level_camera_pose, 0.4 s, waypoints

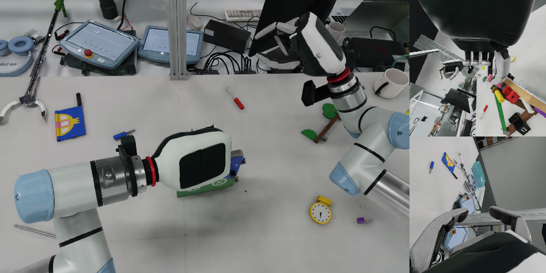R 149 423 520, -94 27 22, -19 -92 33, 35, tips 26 105 205, 30 153 207, 11 102 144, -14 105 142, -31 108 141. L 29 567 317, 9 69 72, 98 -21 7, 18, tips -28 103 208, -31 136 210, -15 98 148, 10 103 143, 26 109 141. Camera 804, 4 85 52, 100 -4 0
R537606380406527522481408533035t500500500i500500500m500500500r500500500l500500500 L507642329509569572598479507018t500500500i500500500m500500500r500500500l500500500

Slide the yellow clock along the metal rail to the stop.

R539606379408532523474407528076t505488505i502520502 L507639327510568572598479506026
